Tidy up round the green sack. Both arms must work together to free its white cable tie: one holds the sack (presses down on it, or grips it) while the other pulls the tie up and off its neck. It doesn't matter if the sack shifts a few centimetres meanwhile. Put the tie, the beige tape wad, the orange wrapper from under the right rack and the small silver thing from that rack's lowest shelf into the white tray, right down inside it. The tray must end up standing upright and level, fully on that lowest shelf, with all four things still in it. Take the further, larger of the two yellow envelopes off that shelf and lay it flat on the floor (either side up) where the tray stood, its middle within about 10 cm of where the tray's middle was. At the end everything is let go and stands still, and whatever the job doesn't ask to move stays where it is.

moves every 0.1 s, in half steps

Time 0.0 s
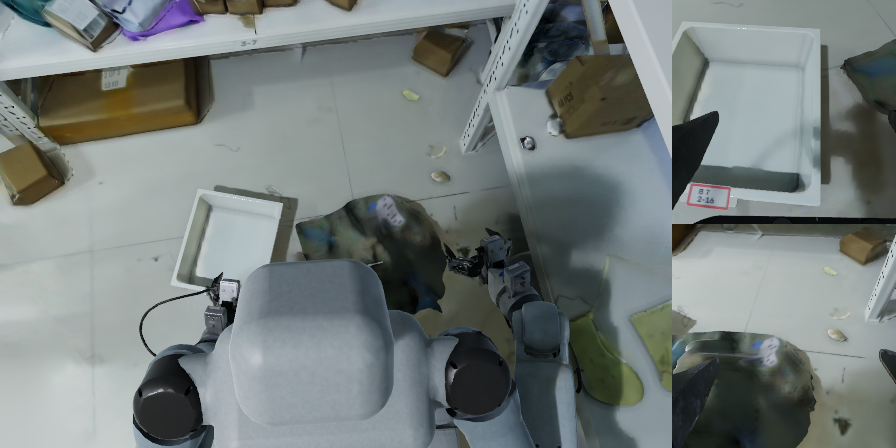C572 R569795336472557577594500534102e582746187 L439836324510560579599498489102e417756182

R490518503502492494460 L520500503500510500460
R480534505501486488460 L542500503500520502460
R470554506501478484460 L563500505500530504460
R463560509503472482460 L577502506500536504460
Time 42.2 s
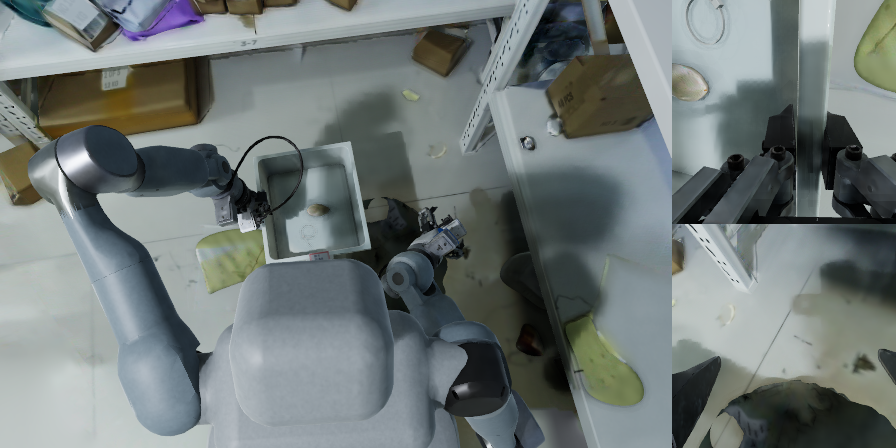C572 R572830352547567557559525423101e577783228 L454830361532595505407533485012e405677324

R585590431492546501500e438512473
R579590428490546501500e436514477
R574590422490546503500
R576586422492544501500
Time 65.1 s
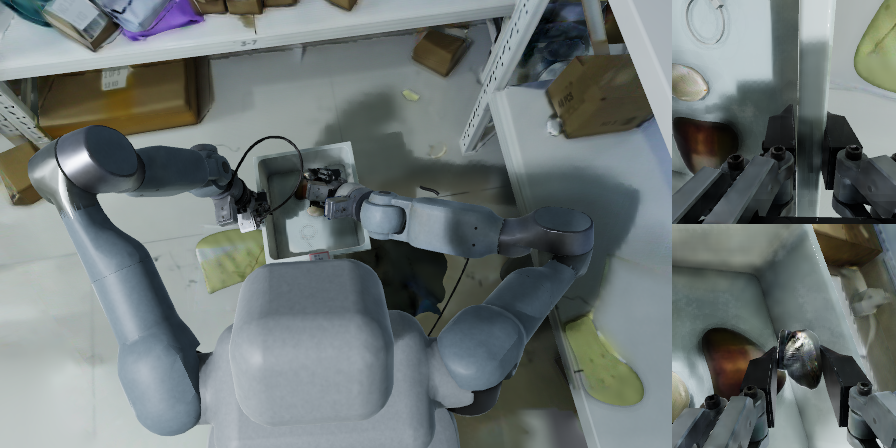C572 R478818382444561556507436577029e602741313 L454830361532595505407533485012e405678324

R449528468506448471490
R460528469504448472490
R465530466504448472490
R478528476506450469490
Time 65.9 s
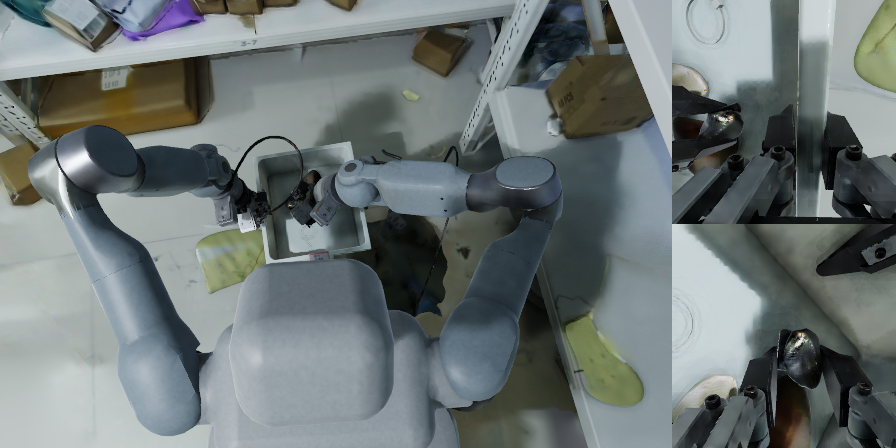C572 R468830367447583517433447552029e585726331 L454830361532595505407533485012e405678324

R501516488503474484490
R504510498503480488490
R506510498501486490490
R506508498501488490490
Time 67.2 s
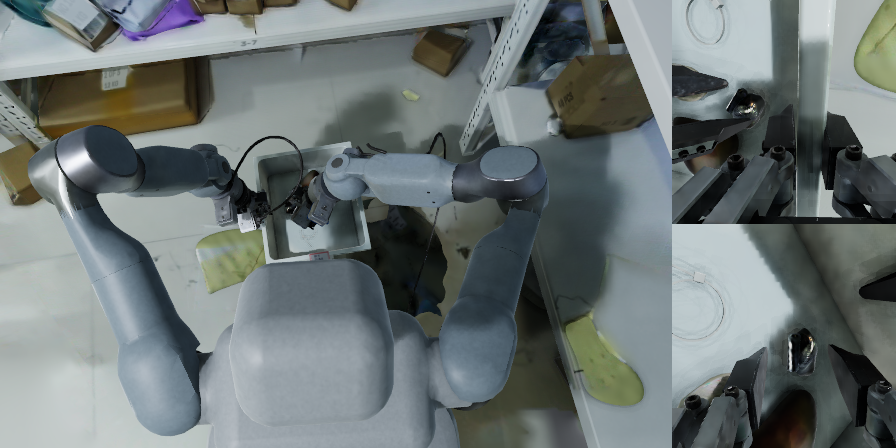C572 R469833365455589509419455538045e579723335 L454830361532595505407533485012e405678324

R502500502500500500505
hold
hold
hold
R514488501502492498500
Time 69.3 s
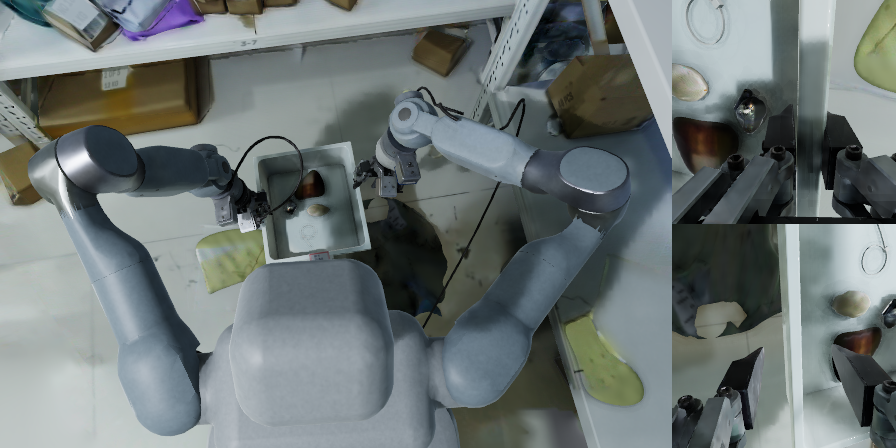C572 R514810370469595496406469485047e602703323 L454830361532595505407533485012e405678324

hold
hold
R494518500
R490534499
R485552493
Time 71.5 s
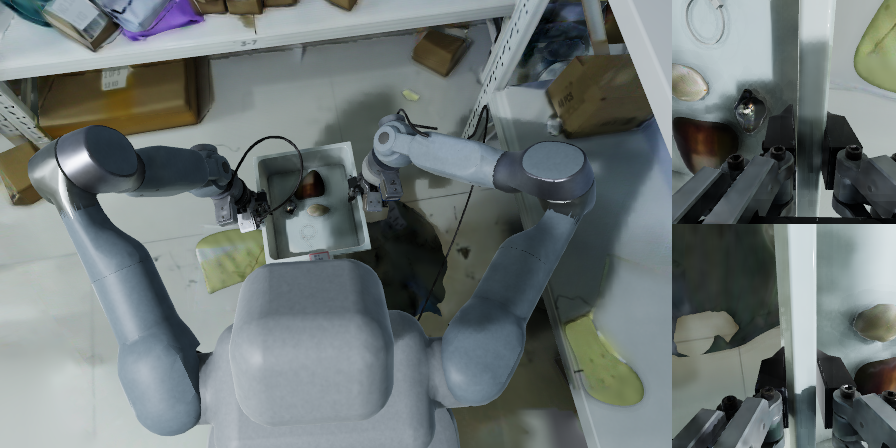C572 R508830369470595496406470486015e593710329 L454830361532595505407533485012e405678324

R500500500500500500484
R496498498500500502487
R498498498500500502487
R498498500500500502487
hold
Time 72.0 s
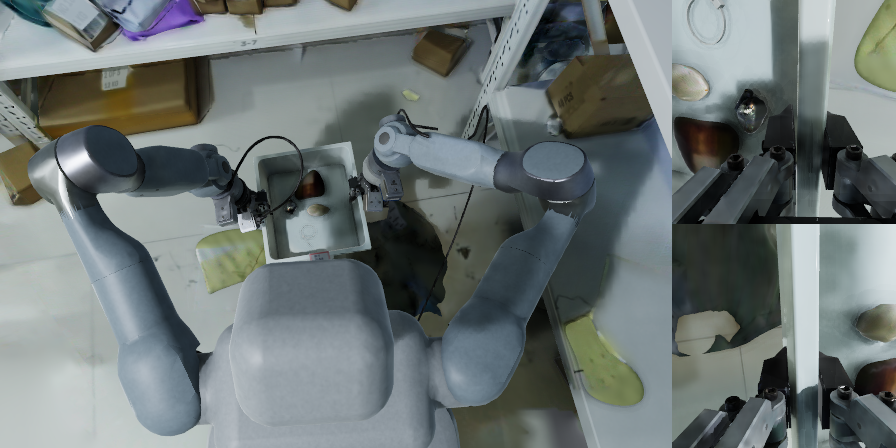C572 R508831369470595496406469485014e593710329 L454830361532595505407533485012e405678324

hold
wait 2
L500502500500500500534
L500502500500500500534
R500498500500500498488 L500502500500500500528
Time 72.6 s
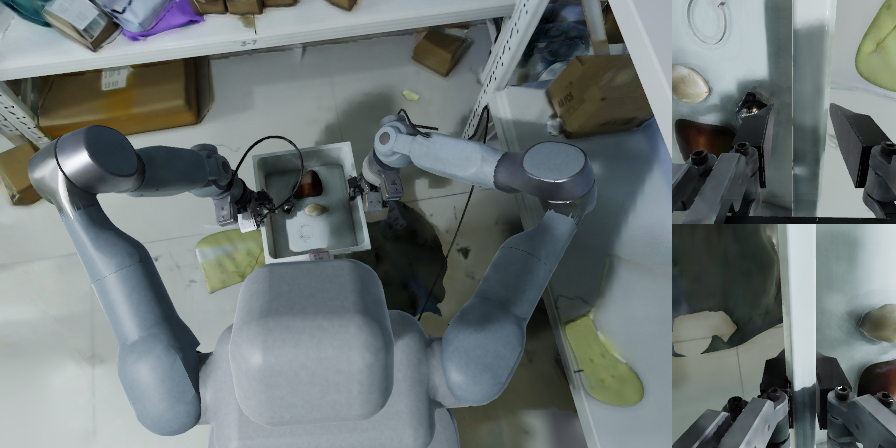C572 R508830369469595496406469486012e593710329 L454830361532594505407533485040e405678324

R502500500500500498489 L498502500500500500509
R500500502500500500489
R500500500500500500489
hold
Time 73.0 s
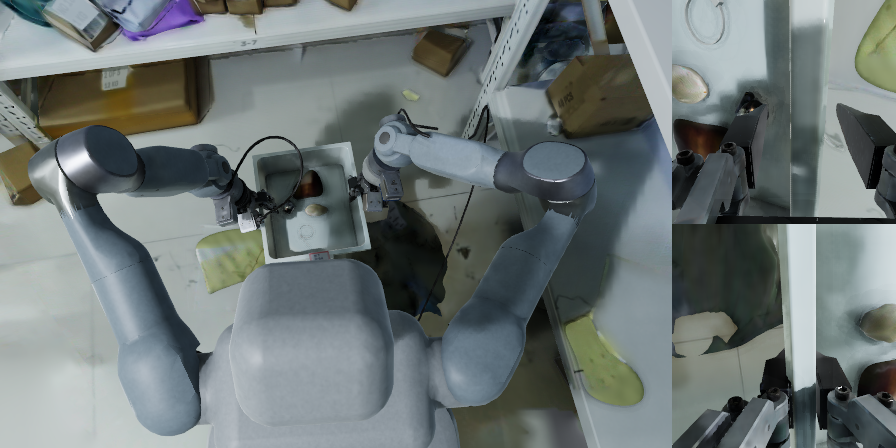C572 R508830369469595495406469486012e593710329 L454830361532594505407533485045e405677324

hold
L492480499
L486460497500496500500
L472436498500488498500
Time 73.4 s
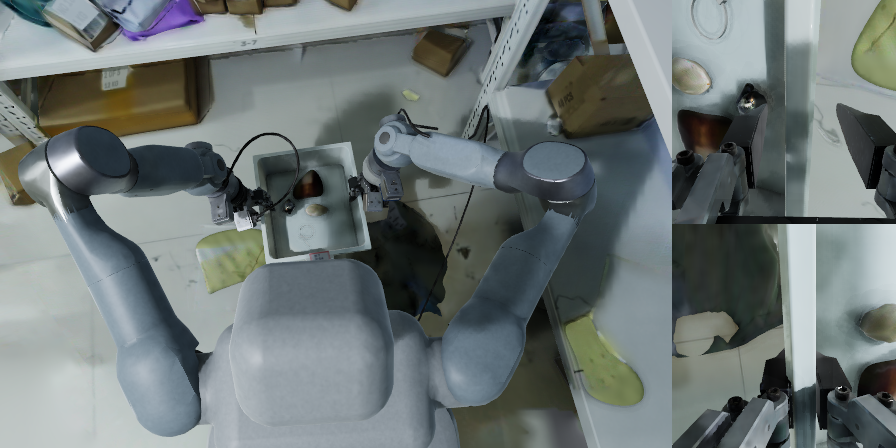C572 R508830369469595495406469486012e593710329 L452825361533594506407533483045e402674321

Re488482507 L464424495500484498500
Re487478509 L437420489502472494500
L422418482501462490500e406452399
R516500493500504500490 L406442473501454486500e393476388
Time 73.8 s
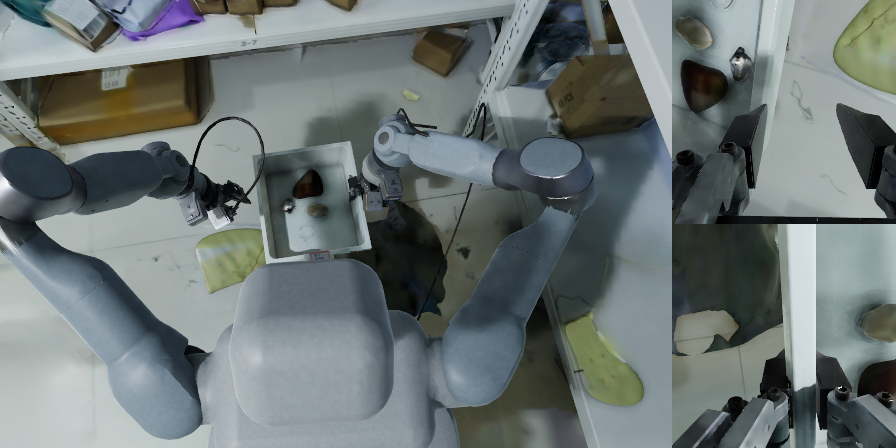C572 R508830369469595496406469486012e593708329 L438810359535592515416538462045e388664305

R529498484500510500490 L412460472503452484500
R550490474500518500490 L420480470501456486500
R562482465498522500490 L434488475501462486500e425522403
R579472458498528500490 L450494480501470488500e433532413
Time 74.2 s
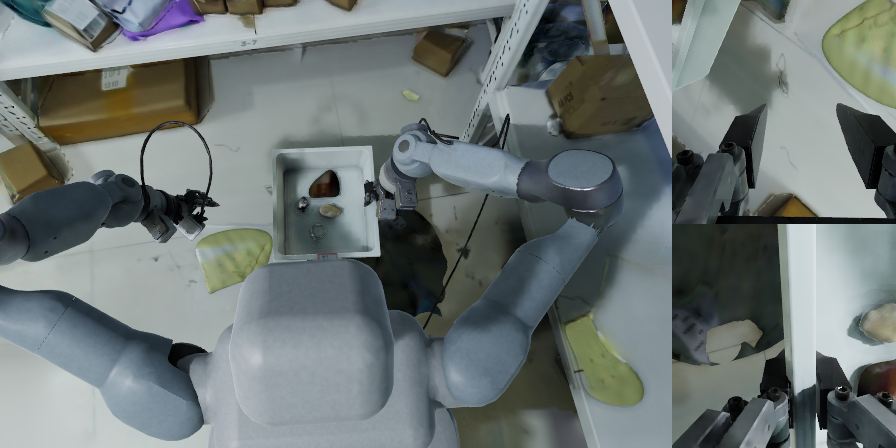C572 R519828364470595500405470499012e604706321 L422806354538588527435546440045e372665286

R591462453500532500490 L459498483501476490500
R597450453500534500490 L471496490504484494500
R593442451500534502490 L477498492502486496500
R589434457500534502490 L485498493502490496500e468532448
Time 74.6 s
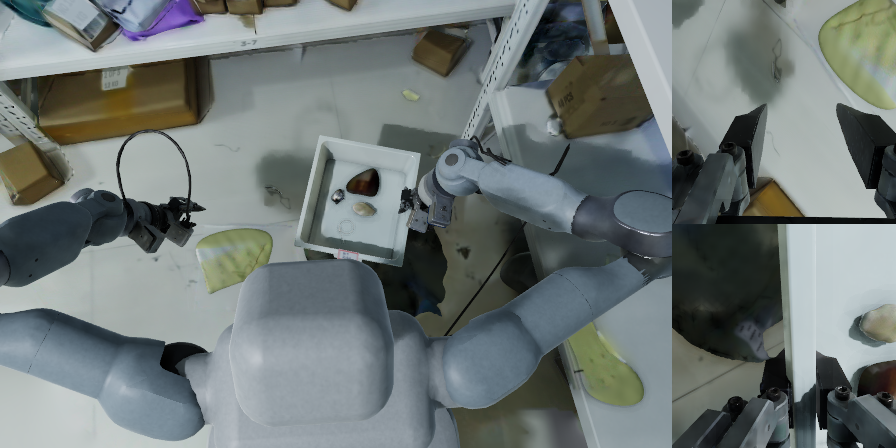C572 R540817355472596508407471523012e621702298 L415806351538587532444550433045e365669276

R589432459500534502490 L488498495502492496500e464540443
R586428466500534504490e555518353 L496496498502494496500
R586428466500536504490e543530350 L502494502
R584428470502536504490 L502496500
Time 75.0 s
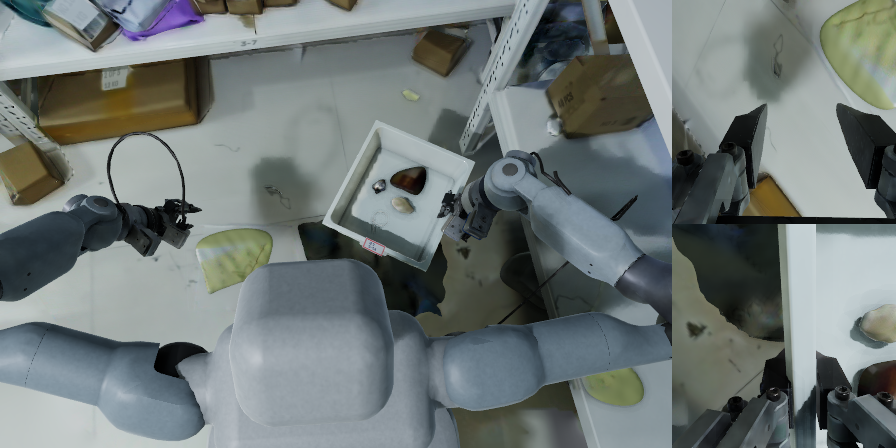C572 R561804347475596514416471546012e631705269 L414806351539586534448551432045e361674269

R582430470502536504490 L502498500e484528475
R586434470504538504490 Le480536469
R588440467504538504490 L506494504
R592448465502540504490 L502496504
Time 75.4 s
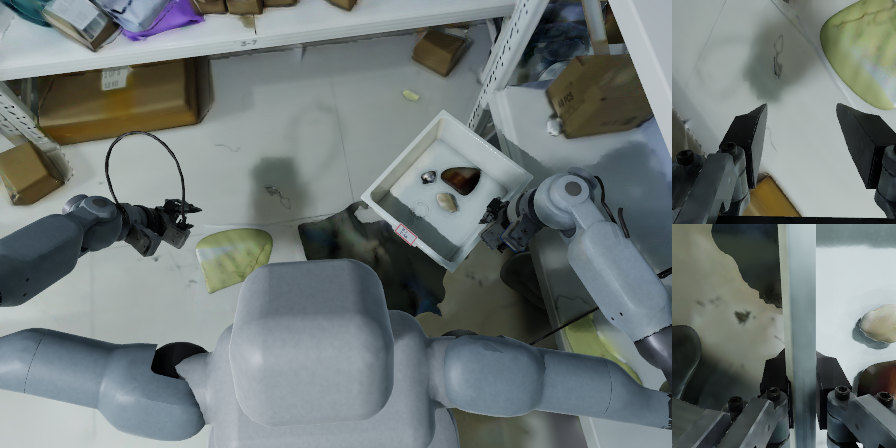C572 R582791338480596520432471567012e631712241 L414806351539585534448551432045e359678266

R594454467502542502490e476512397
R598462467504542502490e473494406 Le482538471
R601472460502538502490 L500502496e480544467
R605484458500538502490 L502496504
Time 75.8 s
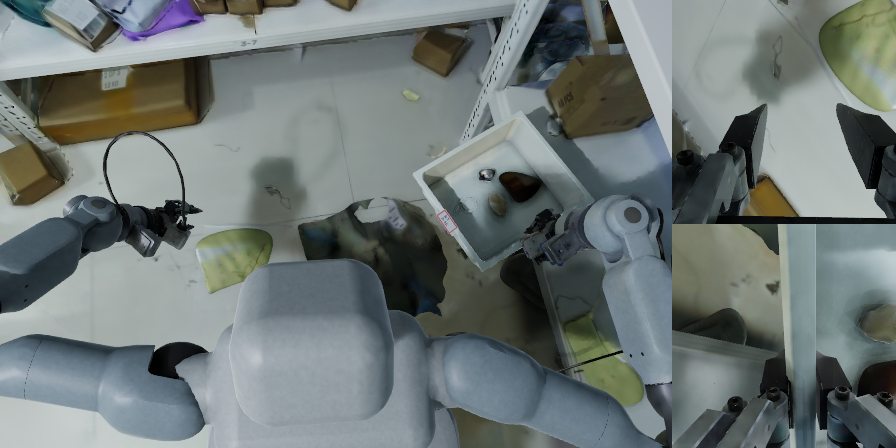C572 R604784330487596526454471584012e626712222 L414806351539585534448551432045e357682263

R608488464502538504490e473472438 L500496504
R610498468502534504490e478454449
R616506465500532502490 Le486538475
R614514469500528502490 Le486542471
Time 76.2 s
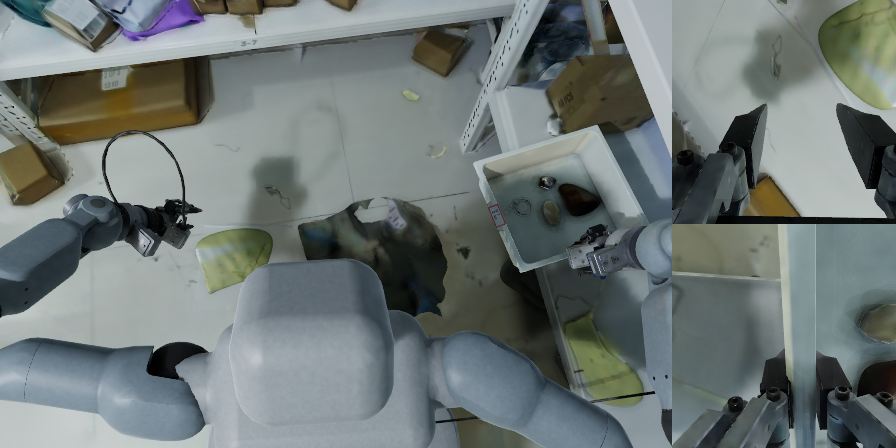C572 R628783322494596528474471592012e621707212 L414806351539586534448551432045e356684261

R614518475502524504490e493468488
R611526482502520504490e502462504
R611532478500518502490
R593532487500512502490 Le491532481
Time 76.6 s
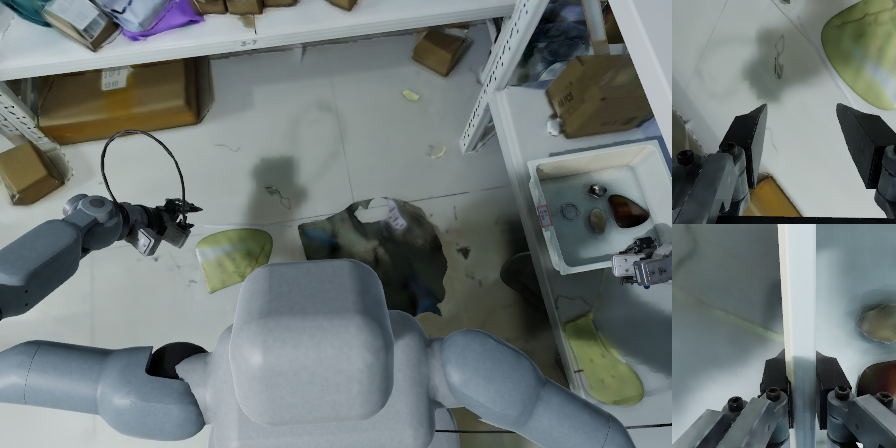C572 R651787317497595530485470594012e621702212 L414806351539586534448551432045e356686260

R576532492500508502490 Le490534479
R556528500e514488525
R542526503e512486525
R530522502 L498504498
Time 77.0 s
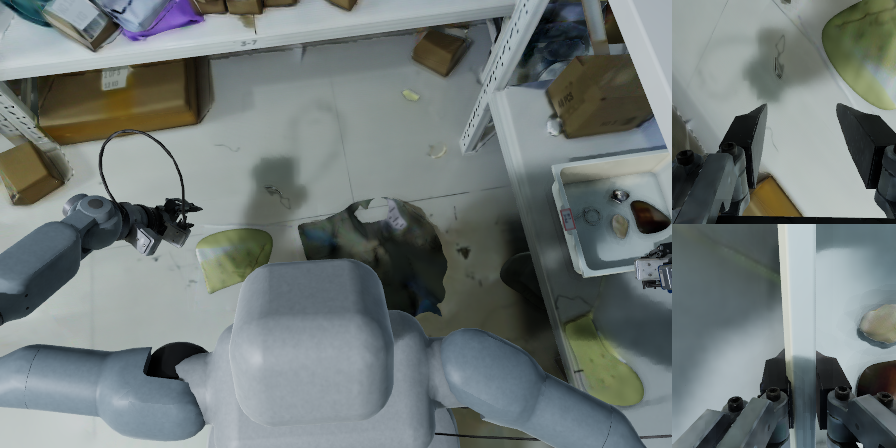C572 R662790315498595530487470595012e623701215 L414806351539585534448551432045e355689258

R524520502 L498502498e495524486
R510524503 L500502498e495526484
R500528506
R493526509
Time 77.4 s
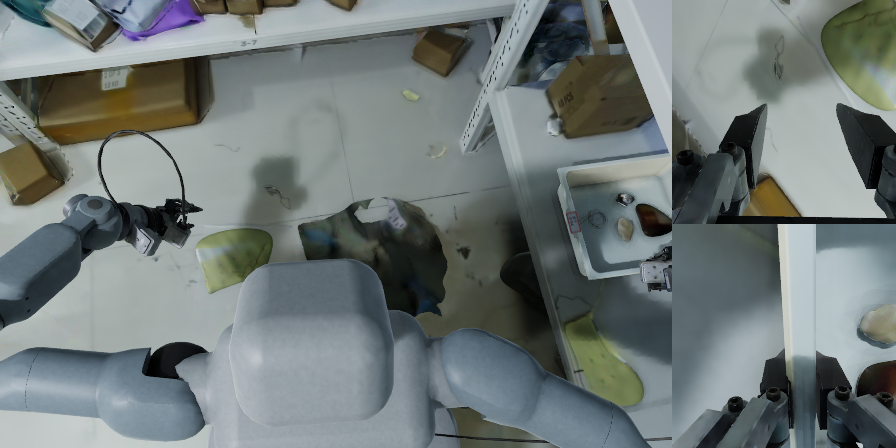C572 R666794315498596529488471595012e624701217 L414806351539585534448551432045e354692256

R493522509
R493514509e505494508
R493510509e503494508
R493508509
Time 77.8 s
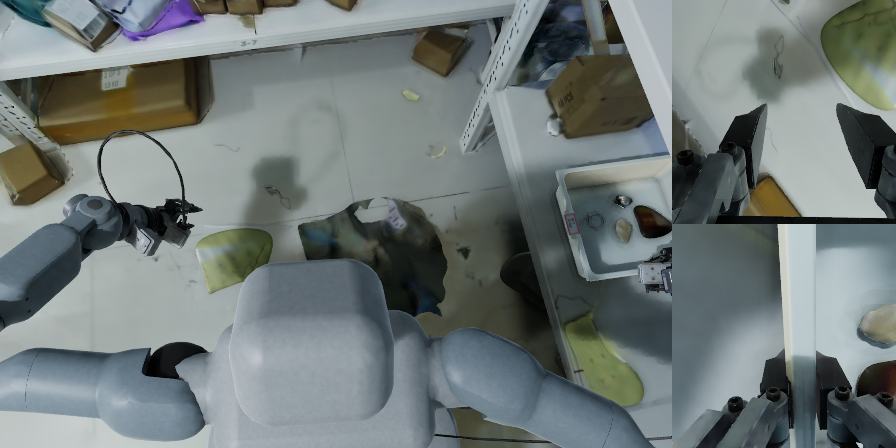C572 R666795314498596529488471595012e624700218 L414806351539585534448551432045e354692256

R493506511
R493506511
R493506511
R494506506
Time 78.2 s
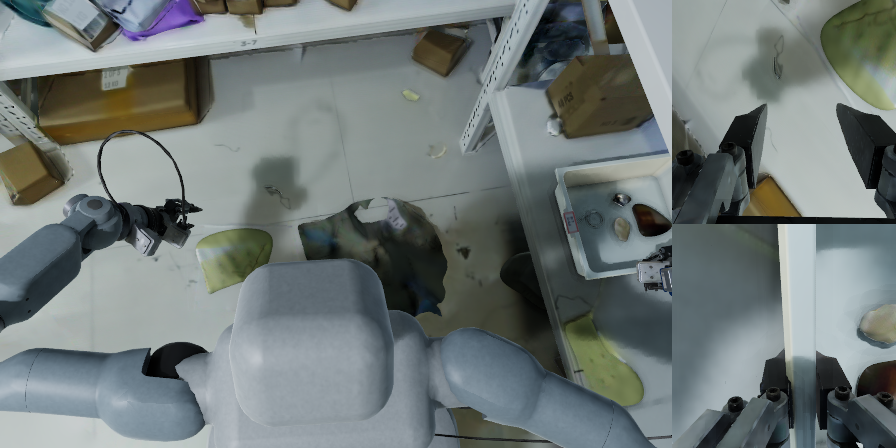C572 R665796315497595530488470595012e624700218 L414806351539585534448551432045e354692256

R496504502
hold
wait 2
R500502500
R500506500
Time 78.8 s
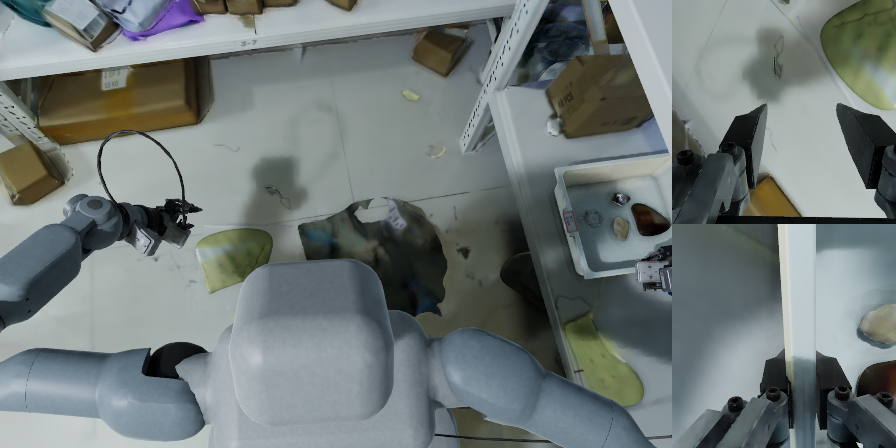C572 R665796316497595530488470595012e624700218 L414806351539585534448551432045e354692256

R500510500
R500512498
R500500500500500500490
R500500500
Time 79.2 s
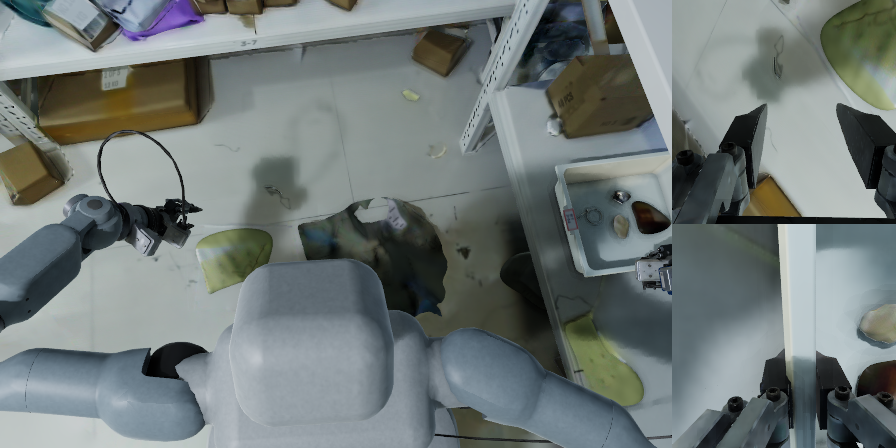C572 R665796317497595532489468594012e624701218 L414806351539585534448551432045e354692256

hold
hold
hold
hold
R500502498500500500534
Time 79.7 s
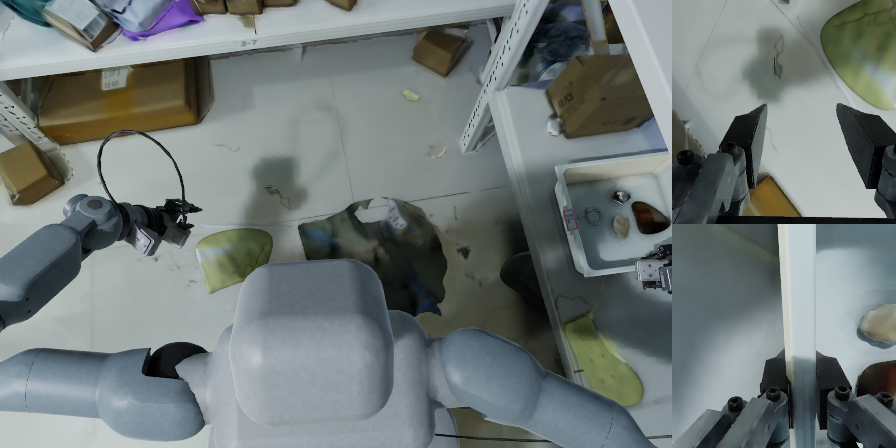C572 R665796317497595531489468594015e624701218 L414806351539585534448551432045e354692256

R500502498500500500534
R500502498500500500527
R500502498500500500509
hold
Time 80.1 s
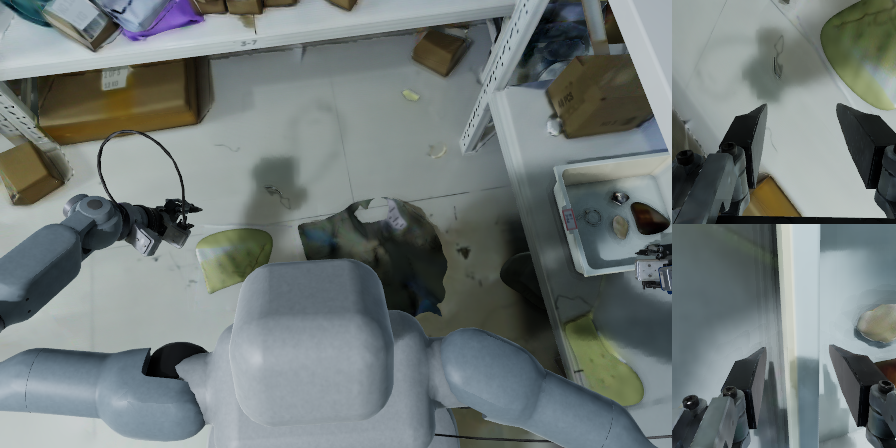C572 R665796317497595532489468594044e624701218 L414806351539585534448551432045e354692256

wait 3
R500484494502504500500
R499468488506506500500
R493448486514512501500
R485438483520518503500
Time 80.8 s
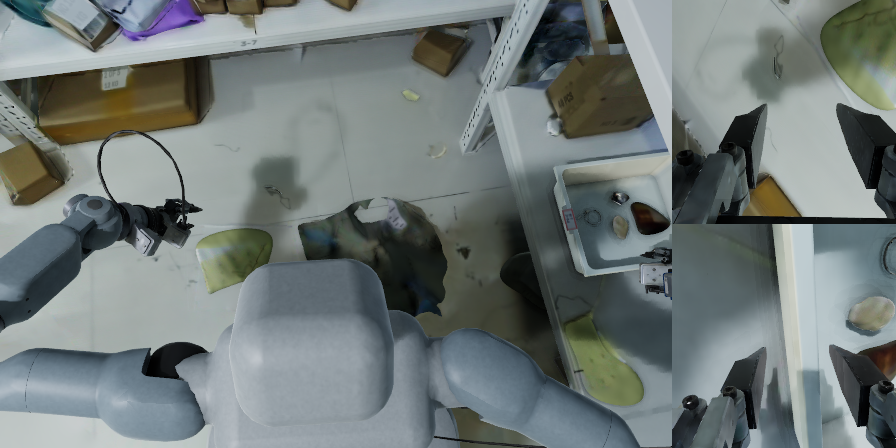C572 R664789314499593538495462593044e620700210 L414806351539585534448551432045e354692256

R475434482528524500500e441484414
R465436485532526498500e427486407
R457452483526522498500
R457462491524520498500
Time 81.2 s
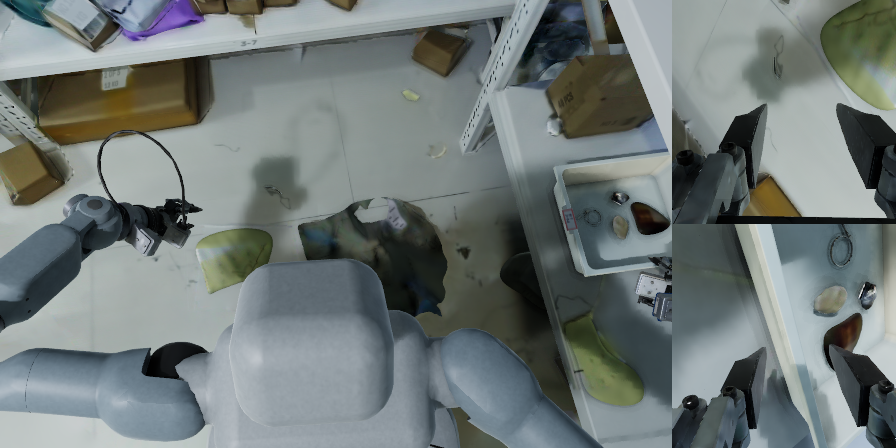C572 R659778310509583555511444582044e606699194 L414806351539585534448551432045e354692256

R462472495520516499500
R466482495516512499500
R472488500512508499500
R478490500508506499500
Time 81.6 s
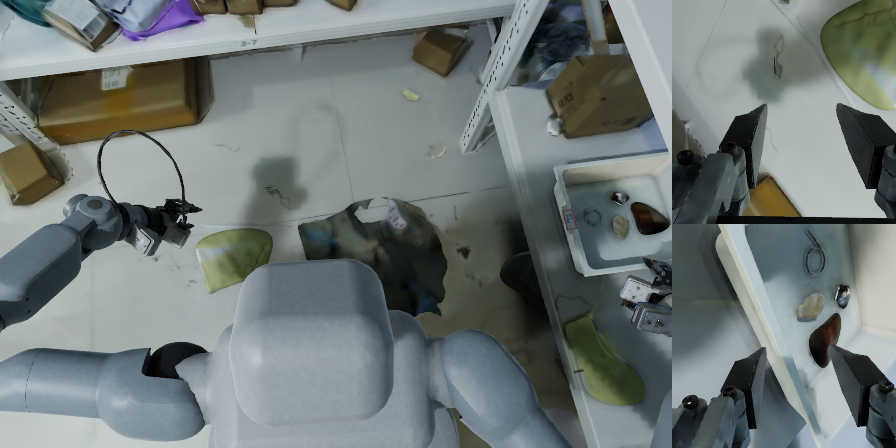C572 R653774309515577562518436575044e597702185 L414806351539585534448551432045e354692256

R482492499508506499500
R486494499506506498500
R490498501e492494495
R494500502
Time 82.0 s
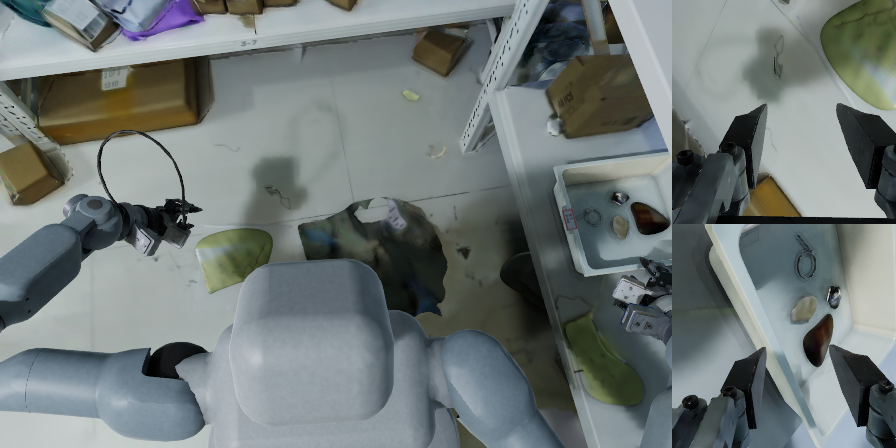C572 R651773310518574565519433572044e594703183 L414806351539585534448551432045e354692256

hold
hold
hold
hold
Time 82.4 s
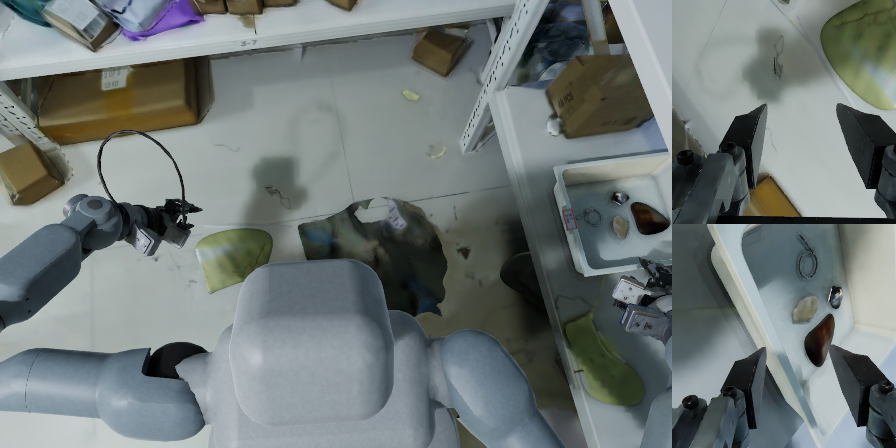C572 R651773309518574564519433572044e594702183 L414806351539585534448551432045e354692256

hold
hold
hold
hold
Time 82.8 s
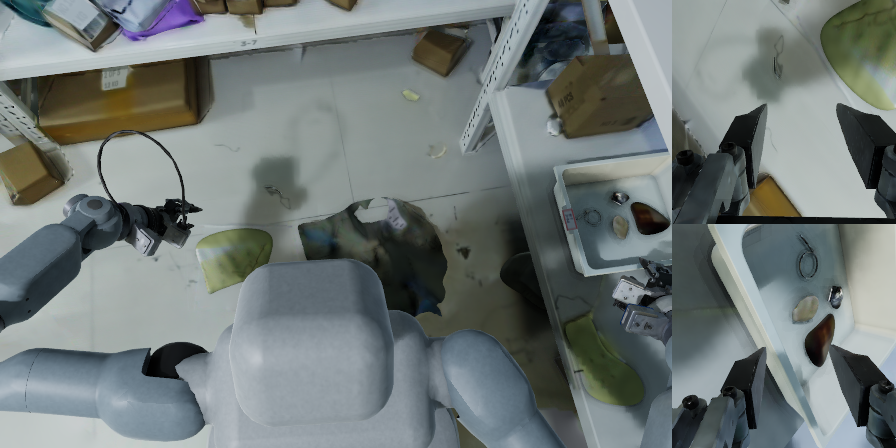C572 R651773309518574564519433572044e594702183 L414806351539585534448551432045e354692256

hold
hold
hold
hold
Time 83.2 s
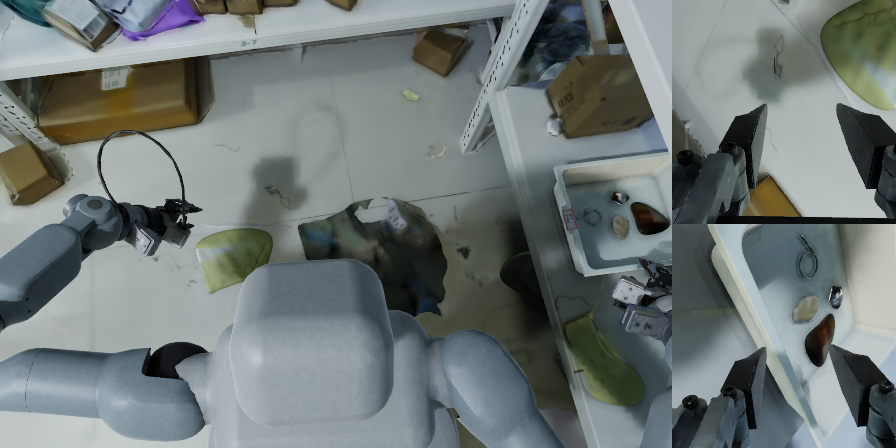C572 R651773309518574564519433572044e594702183 L414806351539585534448551432045e354692256

done
